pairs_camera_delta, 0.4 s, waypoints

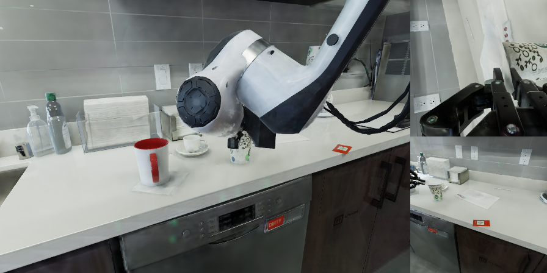R 99 -31 627, 33 4 94, -8 100 -2, 13. Camera 302, -4 -95 -31

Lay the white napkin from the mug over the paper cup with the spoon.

position x=-7 y=+5 z=-20 rotation rx=-0.5 ry=+0.0 rz=+0.0 grip=+35
